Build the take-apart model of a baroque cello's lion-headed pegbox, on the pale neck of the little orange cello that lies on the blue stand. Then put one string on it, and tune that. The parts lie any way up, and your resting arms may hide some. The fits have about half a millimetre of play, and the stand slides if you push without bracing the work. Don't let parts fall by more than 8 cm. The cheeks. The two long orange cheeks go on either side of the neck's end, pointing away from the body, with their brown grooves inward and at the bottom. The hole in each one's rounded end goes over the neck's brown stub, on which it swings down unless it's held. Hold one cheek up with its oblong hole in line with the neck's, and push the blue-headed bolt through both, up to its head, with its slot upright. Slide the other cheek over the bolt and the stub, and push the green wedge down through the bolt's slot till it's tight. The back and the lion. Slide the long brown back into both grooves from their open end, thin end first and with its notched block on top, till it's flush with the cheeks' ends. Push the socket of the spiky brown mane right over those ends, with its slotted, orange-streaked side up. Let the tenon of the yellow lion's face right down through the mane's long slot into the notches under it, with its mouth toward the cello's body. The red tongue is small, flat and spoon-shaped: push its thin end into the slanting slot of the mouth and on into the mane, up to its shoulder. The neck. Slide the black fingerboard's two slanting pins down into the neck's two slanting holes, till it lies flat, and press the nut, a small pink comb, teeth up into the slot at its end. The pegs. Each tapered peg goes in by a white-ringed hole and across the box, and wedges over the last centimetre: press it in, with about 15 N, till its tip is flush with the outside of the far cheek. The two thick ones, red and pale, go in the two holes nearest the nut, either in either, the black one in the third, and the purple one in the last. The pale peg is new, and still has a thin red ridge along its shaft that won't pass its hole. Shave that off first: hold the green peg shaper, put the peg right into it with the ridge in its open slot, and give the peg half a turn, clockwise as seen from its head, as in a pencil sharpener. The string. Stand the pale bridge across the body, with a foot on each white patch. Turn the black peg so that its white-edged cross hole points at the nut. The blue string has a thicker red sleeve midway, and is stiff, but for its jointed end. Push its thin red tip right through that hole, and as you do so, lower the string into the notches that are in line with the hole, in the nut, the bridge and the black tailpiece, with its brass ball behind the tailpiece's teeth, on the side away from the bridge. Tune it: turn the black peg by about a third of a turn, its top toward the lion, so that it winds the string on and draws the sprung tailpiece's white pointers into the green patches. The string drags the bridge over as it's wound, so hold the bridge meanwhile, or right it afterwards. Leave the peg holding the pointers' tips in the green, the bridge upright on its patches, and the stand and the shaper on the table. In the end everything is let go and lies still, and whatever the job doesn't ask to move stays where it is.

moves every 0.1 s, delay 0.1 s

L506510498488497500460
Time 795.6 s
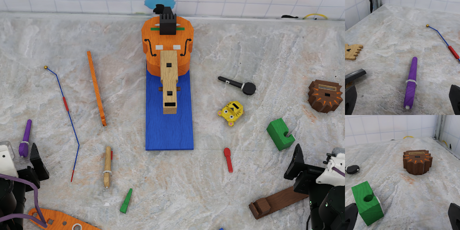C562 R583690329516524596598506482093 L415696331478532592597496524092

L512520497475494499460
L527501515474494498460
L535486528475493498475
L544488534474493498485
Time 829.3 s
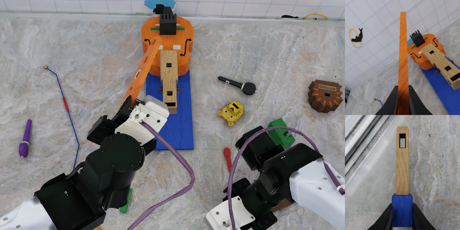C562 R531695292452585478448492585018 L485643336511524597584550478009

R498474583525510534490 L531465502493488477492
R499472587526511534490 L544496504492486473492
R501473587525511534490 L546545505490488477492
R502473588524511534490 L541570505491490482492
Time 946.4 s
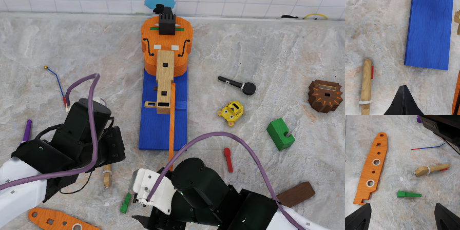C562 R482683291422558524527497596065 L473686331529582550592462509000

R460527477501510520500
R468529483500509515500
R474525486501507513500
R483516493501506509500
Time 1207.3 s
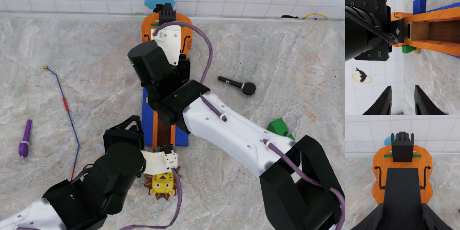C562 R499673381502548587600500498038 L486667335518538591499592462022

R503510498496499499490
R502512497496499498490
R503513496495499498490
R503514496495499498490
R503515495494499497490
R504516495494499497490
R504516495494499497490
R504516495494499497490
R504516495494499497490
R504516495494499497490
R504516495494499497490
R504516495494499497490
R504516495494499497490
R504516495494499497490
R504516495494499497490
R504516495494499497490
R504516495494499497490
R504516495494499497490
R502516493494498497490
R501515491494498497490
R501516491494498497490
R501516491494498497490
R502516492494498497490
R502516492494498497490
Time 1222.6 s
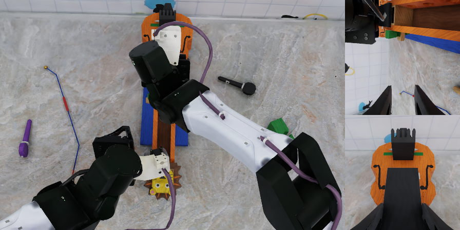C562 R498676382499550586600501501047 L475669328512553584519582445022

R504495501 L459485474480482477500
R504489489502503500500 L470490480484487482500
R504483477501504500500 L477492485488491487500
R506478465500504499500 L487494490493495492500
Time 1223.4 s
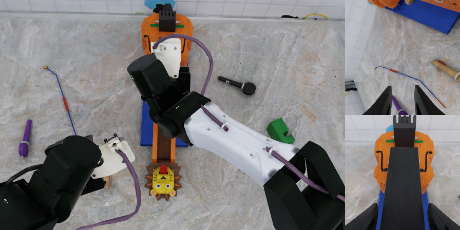C562 R499676369499554584600499501057 L465665323511563577541568439022

R536478421481497496500 L498491499500499497500
R554489426478500496500 L498491499500499497500
R562496429476502496500 L498491499501499497500
R561506430475502496500 L498491500
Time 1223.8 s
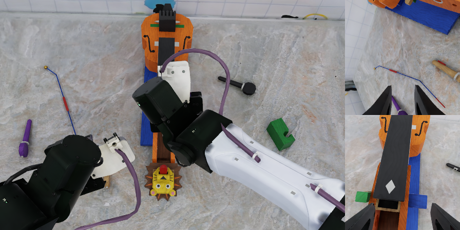C562 R506673346495569572599497510057 L465665323511563577542567439022

R560511430474503497500 L498494499
R559514429474503497500 L499497500
R557514429475504498500
R556515429475505498500
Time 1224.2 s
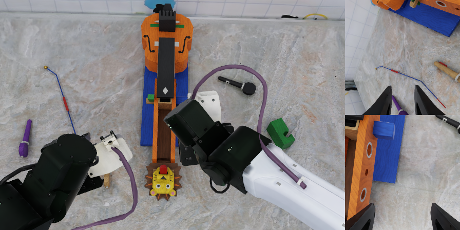C562 R522680324496587548599498513057 L464663323512562577544567440022

R555516429474505498500
R555518430474506498500
R555519429474506498500
R553517431475507498500
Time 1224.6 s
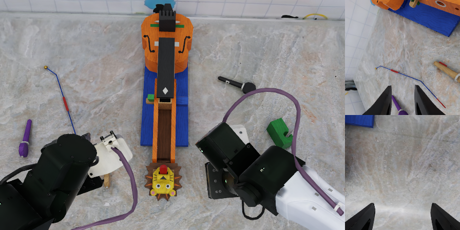C562 R535689305496597525599502510057 L464663323512562577544567440022

R551515433476507498500
R545511443479507498500
R541508450482507497500
R532503462487505497500
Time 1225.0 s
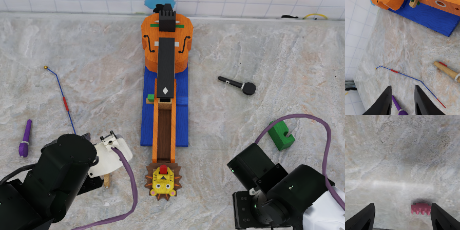C562 R545694293496600508600504504057 L464663323512562577544567440022

R527500470491504496500
R521496478494502496500
R518495483496502496500
R516494486497501496500
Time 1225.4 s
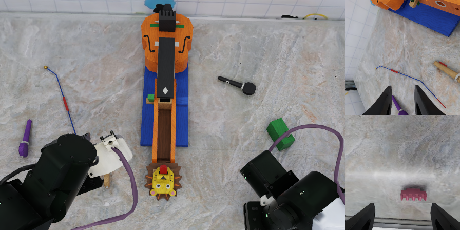C562 R548696288495600502600505501057 L464663323512562577544567440022

R516494487497501495500
R515493487498501495500
R515493487498501495500
R514494489498501495500
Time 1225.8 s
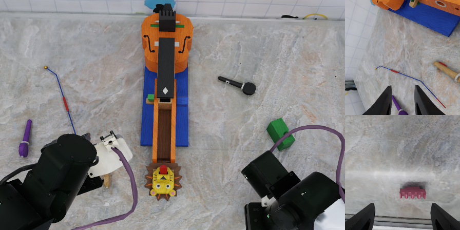C562 R549695287495600503600505501057 L464663323512562577544567440022

R512497490497501495500
R510499493497501496500
R507499497499501497500
R504499500
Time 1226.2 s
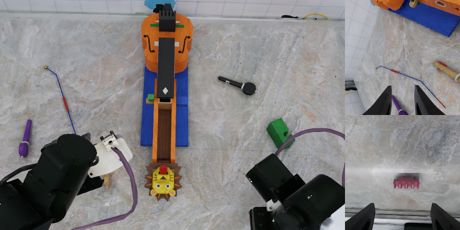C562 R551694285497600499600503500057 L464663323512562577544567440022

R502499501
hold
hold
hold
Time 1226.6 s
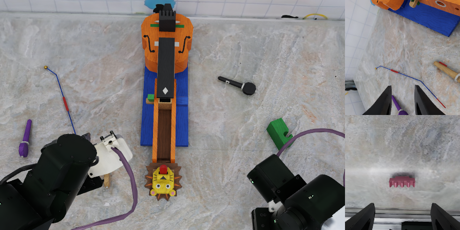C562 R552694285499600500600501500057 L464663323512562577544567440022

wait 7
R495510505501499501500
R492520508503498502500
R492529507502498502500
R494532506
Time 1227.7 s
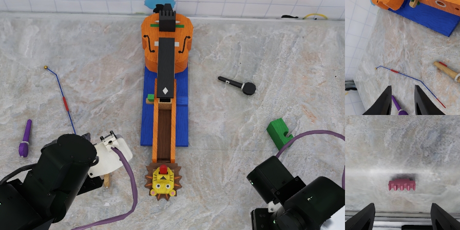C562 R552698285499600500600501500057 L464663323512562577544567440022

R494526506
R494521506502499501500
R495517505501499501500
R497516502500499500500
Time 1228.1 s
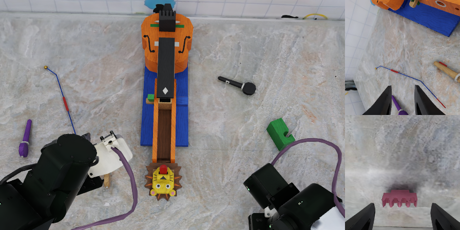C562 R552705285499600500600501500057 L464663323512562577544567440022

R498512502
R497508502
R496505503
R497505502
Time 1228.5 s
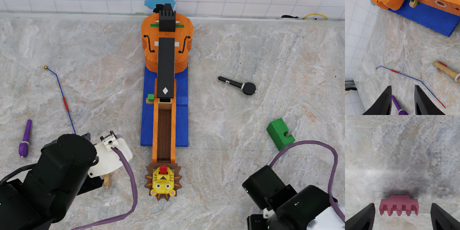C562 R552706285499600500600501500057 L464663323512562577544567440022

R497505502
R498505501
R498504501
R499502501
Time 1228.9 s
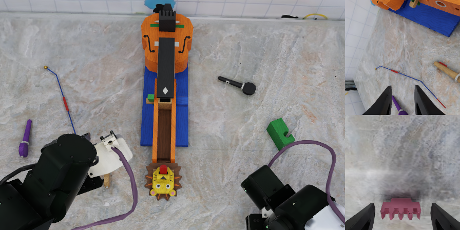C562 R552707285499600500600501501057 L464663323512562577544567440022

hold
hold
hold
R501500500499501500460
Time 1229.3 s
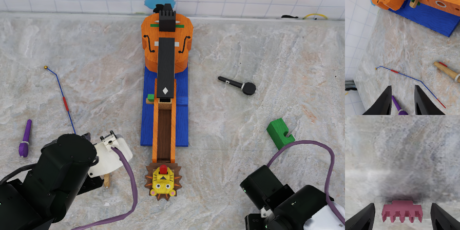C562 R552708285499600500600501501057 L464663323512562577544567440022

R501500500499501500460
R501500500499501500461
R501500500500501500464
R504486495497501499464
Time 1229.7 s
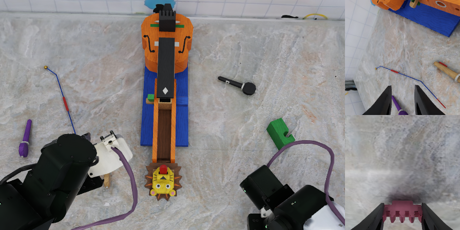C562 R552708285499600500600501501037 L464663323512562577544567440022

R507473489495500497464
R503464494497500499490
R498460502502500501490
R499471502
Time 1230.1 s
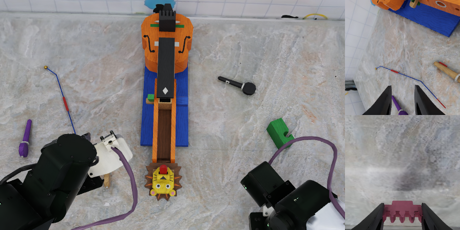C562 R552701285499600499600501501037 L464663323512562577544567440022

R501482498
R504489496
R503490497
R502490499
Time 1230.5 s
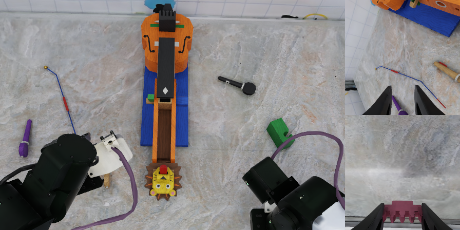C562 R552699285499600499600501501037 L464663323512562577544567440022

R501490500
R500491500
R500494500
R501498500
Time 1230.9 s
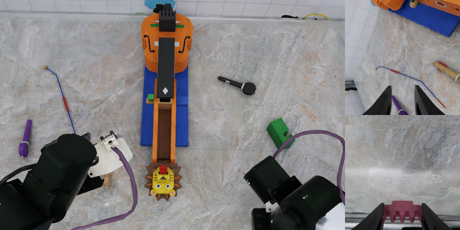C562 R552696285499600500600501501037 L464663323512562577544567440022

hold
hold
hold
hold
R494496506507492501490 L511503492492507494516
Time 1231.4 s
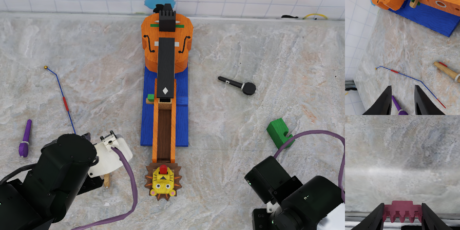C562 R552696285499600499600501501037 L464663323512562577544567440022

R488492512515485502490 L522505483484515487516
R480485516523476504490 L532500476478522479508
R473482520528471505490 L538492471474526474500
R470482520530469505490 L541485469474527471500
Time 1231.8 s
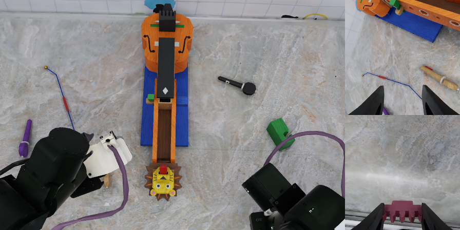C562 R548692286496599515598501520037 L469663320530569566544551426037

R469483520531468505490 L542484467473528470500
R469484519531468505490 L541486465472529471500
R468483519531468506490 L539484464472529470500
R465480519532467506490 L537481465472529470500
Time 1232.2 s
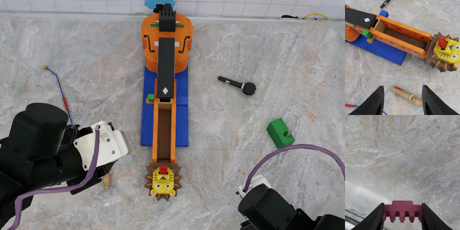C562 R540685289480589540584495554037 L479660315564568536535516408037

R463478518533466507490 L536479465473529469500
R460475517534465508490 L534478466474528470500
R459473516534465509490 L531478467475526471500
R458470515535464510490 L527479471478523475500
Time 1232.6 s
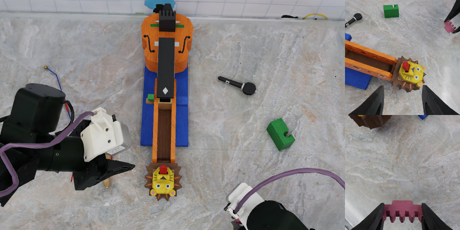C562 R534681291463577553566482573037 L486658311582556510518490402037

R457467513535463511490 L522480476481520478500
R455465510536462512490 L518482480485516483500
R455462508537461513490 L514485483488512487500
R456460505538460513490 L509486487493509491500
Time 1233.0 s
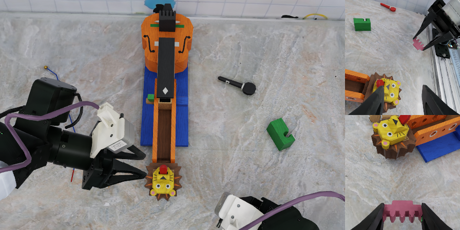C562 R525676294440557556538459583037 L491657307589544491503474404037

R457457503539460514490 L507487490495506493500
R458455501539460514490 L505488491496505495500
R460456498540459514490 L505489492497505495500
R462460497540459513490 L505489492496505496500
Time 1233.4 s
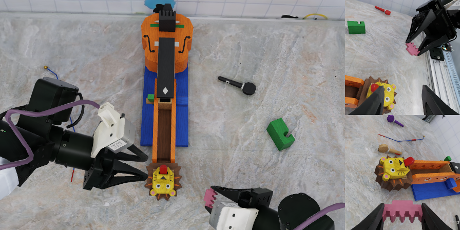C562 R517669297420538547516438577037 L492656307590542490502473404037

R465463494540459512490 L505489492496505496500
R467463493540459512490 L505490492496505496500
R470464491539460512490 L503493491496504497500
R473462493538462512490 L501497492496503498500
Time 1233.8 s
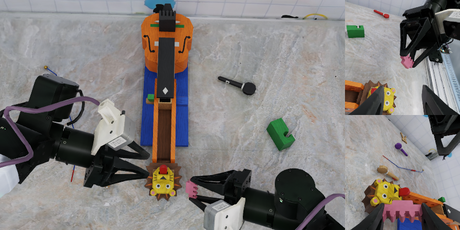C562 R510669299408528528497424565037 L492654306591540488499473404037

R474458495537464513490 L500499494497502499500
R478460497532469512490 L500500497
R483468497527474511490
R488476497520481509490
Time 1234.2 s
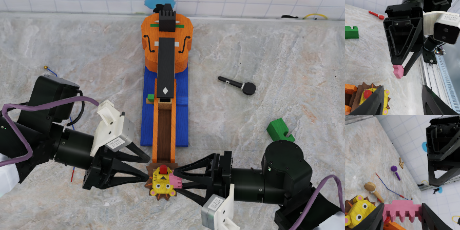C562 R503662302402517507487410542037 L492654305591538485497470405037

R492482498515486507490
R496485497511490506490
R498487497509492505490
R499490496507494505490
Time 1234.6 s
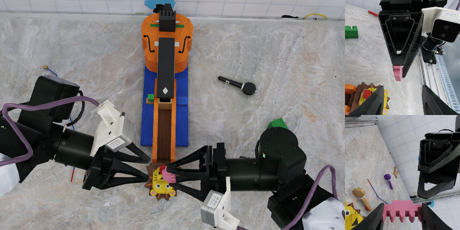C562 R502660303401515502487408536037 L492654305591538485497470405037

R499491497506495504490
R499492497506495504490
R499492497506495504490
R499492498505496504490
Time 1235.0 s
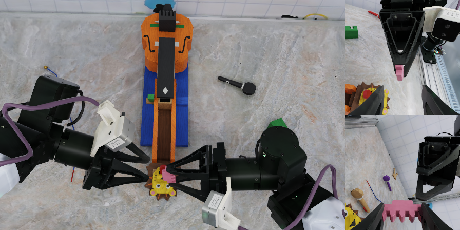C562 R502659302401514500487407534037 L492654305591538485497470405037

R499493499504497503490
R499494499503498503490
R500496500
hold
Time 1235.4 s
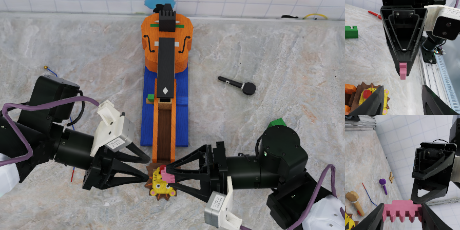C562 R501658302401511498489405530037 L492654305591538485497470405037

hold
R500502500
R500503500
R500503500
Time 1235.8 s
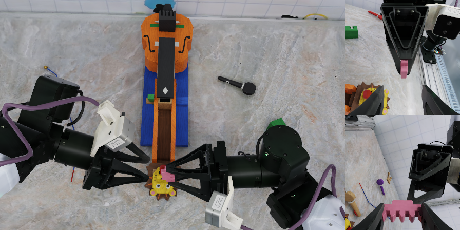C562 R501657302401510498489405529037 L492654305591538485497470405037

R500503500
R500503500
R500503500
R500503500
R500503500
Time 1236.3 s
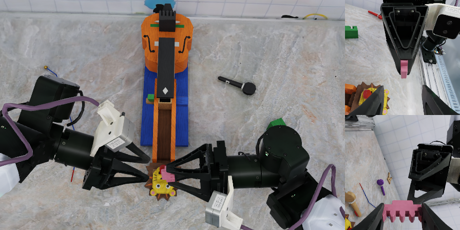C562 R501657302401511498489405530037 L492654305591538485497470405037

R500502500
R500502500
R500502500
R500502500
R500502500
R500502500 L512501502501497500500
R500502500 L523502504502495499500
L527506500501496499500
R500502500 L523509498500497499500
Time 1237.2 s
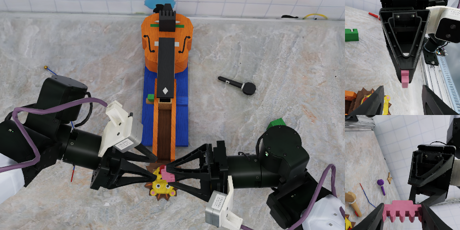C562 R501657302401511498489405530037 L498655304591538485496472404037

R500502500 L516509497499497500500
L512509495498498500500
L506509496498498501500
L502507498498498501500
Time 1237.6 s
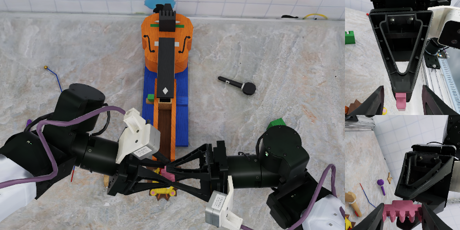C562 R501657302401511498489405530037 L503656303591538486496472404037

L500506500
L499506499
L499506499
L499506498
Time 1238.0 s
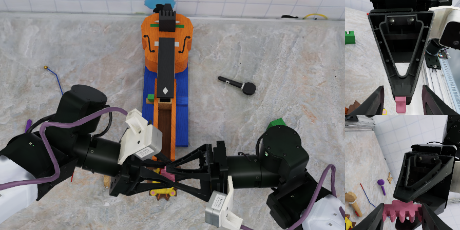C562 R501657302401511498489405530037 L503657303591539486497472404037

L499505498
L500502499
hold
L500498499
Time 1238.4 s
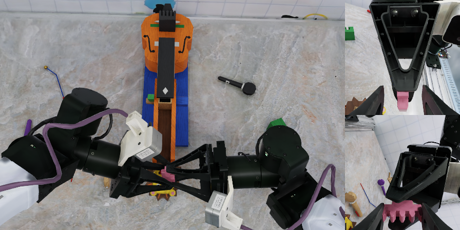C562 R501657302401511498489405530037 L503658303591539486499470405037

L500498499
hold
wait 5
L499499499500500500462
L499499499500500500462
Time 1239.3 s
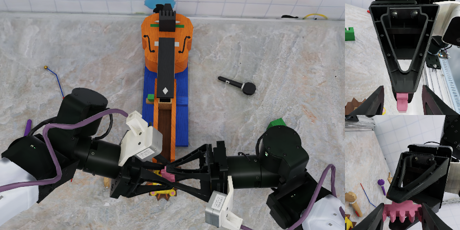C562 R501657302401511498489405530037 L503658303591539487499471404011

L499500500500500500485
L500500499500501500493
L500500499500501500493
L500500499500501500493
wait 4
R500500499500500499514 L499500500
R499500498500500499511 L498500501500500500493
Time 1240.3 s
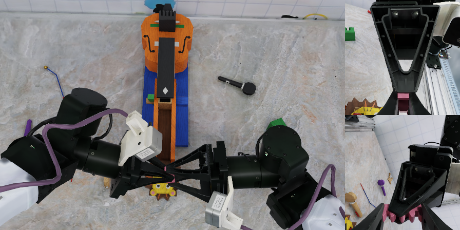C562 R501658302401511498489406531042 L503658303591539487499471404007

R499500498500500499510 L498500501
R499498498 L499499501
R513497496500498500500
R527498494499496500500 L500498501
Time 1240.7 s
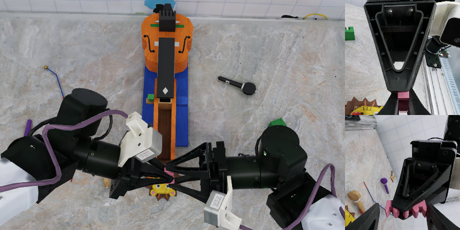C562 R502659302401513499487407534048 L503658303591540486498471404007

R536499494493499498500 L504500511504485501493
R540501493487501497500 L509501522509471502493
R538501490479505496500 L511513521513457502493
R537502490472509495500 L512520522515449501493
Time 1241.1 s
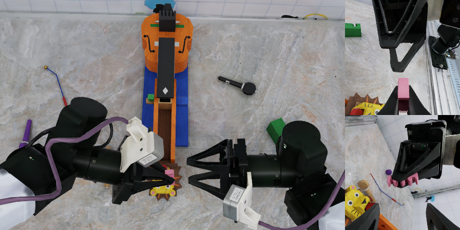C562 R514660305402517506488411544048 L504662302590544501513476404007

R533500490473510495500 L510536518514446499493
R528497491475509497500 L508542520514444498493
R520492494482506499500 L508547515513448497493
R514485498489505500500 L509547511513452497493
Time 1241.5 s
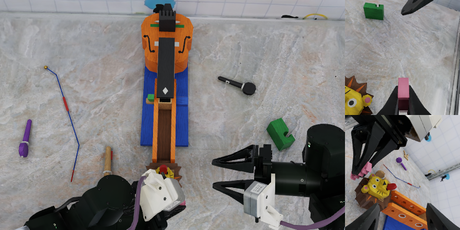C562 R524662304405526515491427568048 L510686293575553539550492413007

R507481499497502502500 L508542510510462496493
R503479499502500503500 L507534509508472495493
R501480500504499503500 L502524512506481494493
R501481500505498503500 L497523512504487495493
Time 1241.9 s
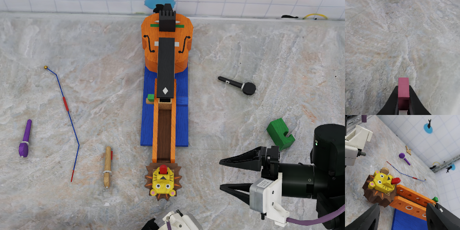C562 R525662303405527516492430571048 L513703290563556553564501423007

R500481500505498503500 L495512511503490495493
R500480500505498503500 L497502509503492494493
R500480500505498503500 L499494509503492493493
R500480500505498503500 L499494508503493494493
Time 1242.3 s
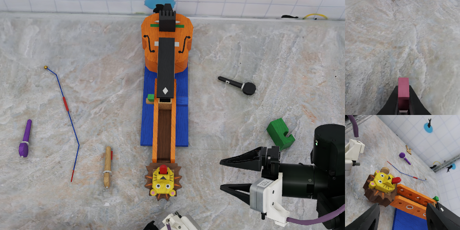C562 R525661304405527516492430571048 L513706291563556555565501424008

R500483499505498503500 L498496507503493495493
R499489497503498502500 L497497507503493496493
R499494496502498502500 L497498507502494496493
R499496498 L497499506502495498493
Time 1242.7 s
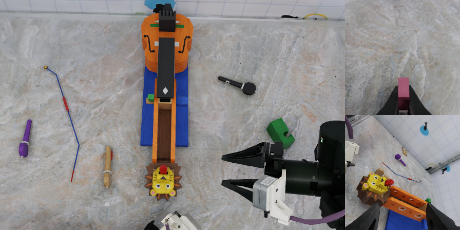C562 R525658304404525516493427568048 L512705292562553558568501427008

R499498498 L498499504501497498493
L499499502
hold
hold
